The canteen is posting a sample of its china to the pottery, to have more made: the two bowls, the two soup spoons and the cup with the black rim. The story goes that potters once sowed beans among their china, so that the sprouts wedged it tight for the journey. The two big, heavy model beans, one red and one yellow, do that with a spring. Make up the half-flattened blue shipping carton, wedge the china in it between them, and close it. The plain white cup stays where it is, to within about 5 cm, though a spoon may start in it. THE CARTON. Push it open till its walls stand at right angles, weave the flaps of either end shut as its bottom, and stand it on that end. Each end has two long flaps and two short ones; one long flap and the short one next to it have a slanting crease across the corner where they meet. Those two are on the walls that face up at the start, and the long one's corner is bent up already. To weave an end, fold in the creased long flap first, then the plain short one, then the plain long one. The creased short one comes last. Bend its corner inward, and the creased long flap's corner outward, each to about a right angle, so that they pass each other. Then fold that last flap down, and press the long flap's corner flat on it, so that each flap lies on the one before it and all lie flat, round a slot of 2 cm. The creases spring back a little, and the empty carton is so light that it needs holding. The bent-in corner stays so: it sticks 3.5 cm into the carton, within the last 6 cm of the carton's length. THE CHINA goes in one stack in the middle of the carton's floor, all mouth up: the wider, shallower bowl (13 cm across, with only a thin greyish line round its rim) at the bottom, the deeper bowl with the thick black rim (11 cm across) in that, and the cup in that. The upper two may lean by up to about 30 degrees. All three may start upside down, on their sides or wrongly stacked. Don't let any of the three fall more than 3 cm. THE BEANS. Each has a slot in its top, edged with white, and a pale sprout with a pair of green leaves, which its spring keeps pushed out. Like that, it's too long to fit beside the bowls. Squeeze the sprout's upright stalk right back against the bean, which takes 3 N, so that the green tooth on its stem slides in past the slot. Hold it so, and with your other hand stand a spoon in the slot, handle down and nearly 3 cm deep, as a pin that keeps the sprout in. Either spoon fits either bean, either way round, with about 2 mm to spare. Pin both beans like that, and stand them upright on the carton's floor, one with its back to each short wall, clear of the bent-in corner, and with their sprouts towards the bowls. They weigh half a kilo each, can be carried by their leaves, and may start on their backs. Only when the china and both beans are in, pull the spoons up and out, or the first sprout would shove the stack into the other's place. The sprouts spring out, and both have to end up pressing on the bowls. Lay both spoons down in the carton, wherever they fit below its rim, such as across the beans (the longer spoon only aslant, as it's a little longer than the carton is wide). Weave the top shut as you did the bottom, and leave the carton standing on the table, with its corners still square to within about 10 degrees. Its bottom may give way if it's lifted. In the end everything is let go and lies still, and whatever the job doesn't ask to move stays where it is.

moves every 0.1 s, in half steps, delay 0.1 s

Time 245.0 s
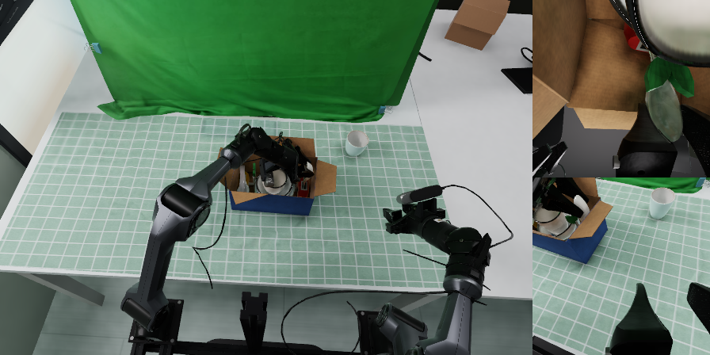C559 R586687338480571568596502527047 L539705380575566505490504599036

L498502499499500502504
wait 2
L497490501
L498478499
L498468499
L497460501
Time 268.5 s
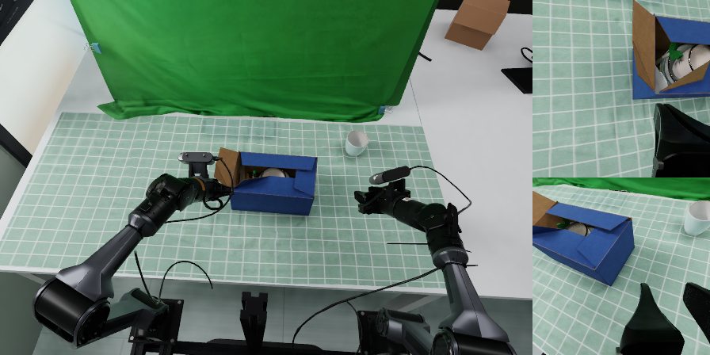C559 R570690352465567565592514535039 L471694356523583550597479491000

L454518492499442502500
L459520506504442501500
L466522517508442503500
L479528546511442504500
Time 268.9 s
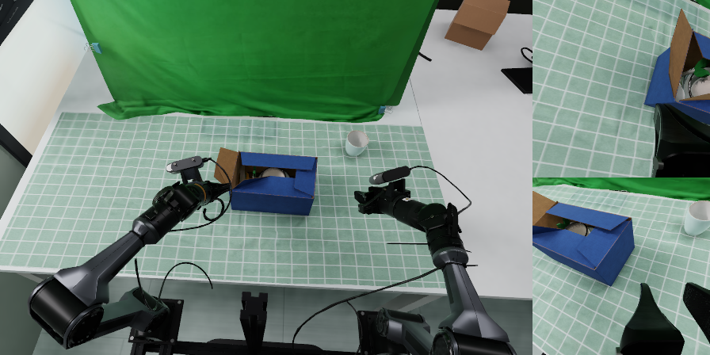C559 R570690352465567565592514535039 L467695357506582558595478521000

L491534569512442507500
L494532562509460505500
L492526544505480504500
L498506523503492503500
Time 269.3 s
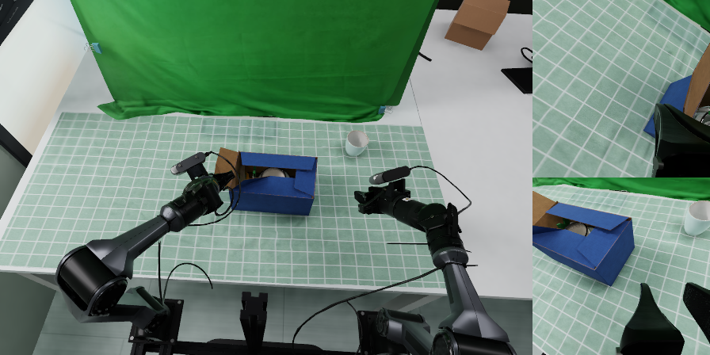C559 R570690352465567565592514535039 L467701367490579561588479543000

L507490515
L513474511
L515470506
L518470502
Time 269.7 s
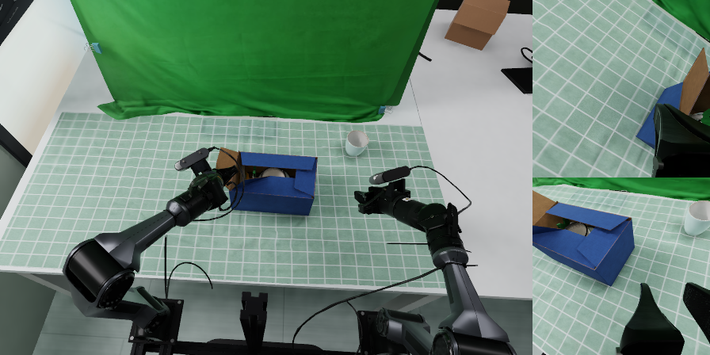C559 R570690352465567565592514535039 L470698370491577563587476543000

L519474501
L521478501496500505500
L525484503496500505500
L528492504
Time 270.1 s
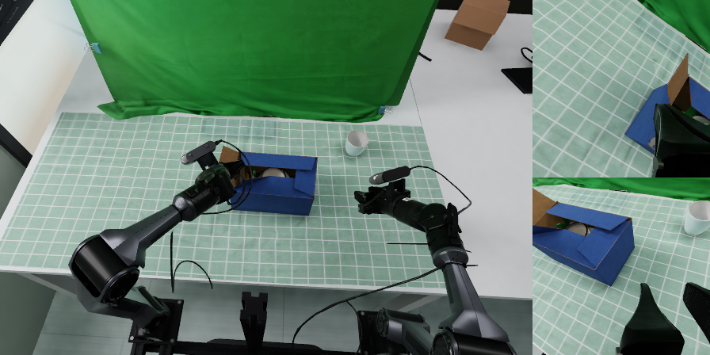C559 R570690352465567565592514535039 L475693371490577563587476543000

L531500503
L530508505
L530516507
L518514504
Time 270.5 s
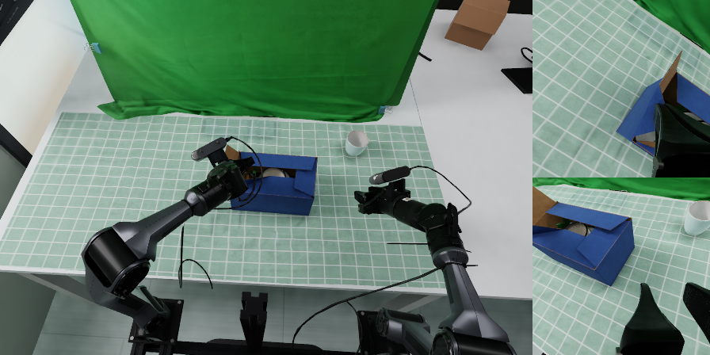C559 R570690352465567565592514535039 L481694373490578562588478542000

L504508500
L496504499
L492502497
L483484494494516500500
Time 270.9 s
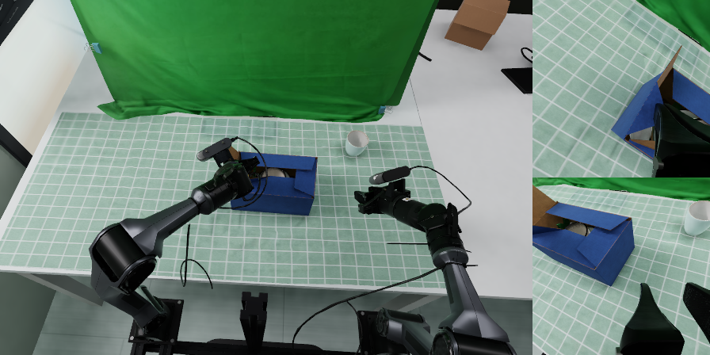C559 R570690352465567565592514535039 L482695373490578562588478542000

L472468490488534498500
L465460496491548497500
L463462501494552498500
L466474511500554500500
